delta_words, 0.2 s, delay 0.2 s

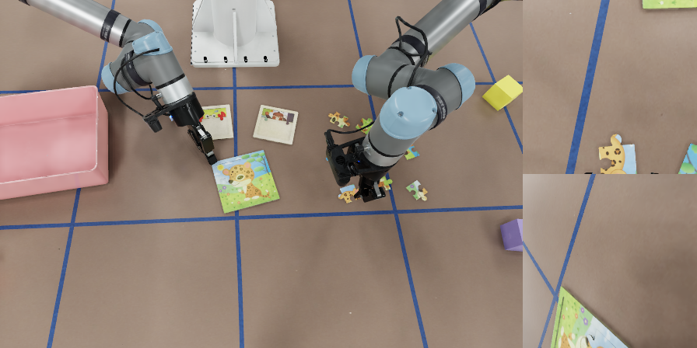R -96 798 401, 41 71 -58, -41 71 58, 0. L 255 749 316, 0 100 0, -26 0 96, 53. Camera 815, 4 91 41, 100 -4 0

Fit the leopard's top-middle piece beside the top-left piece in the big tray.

R tipaway 0 close 1 L right 12 up 1 away 1 ccw 4 open 1
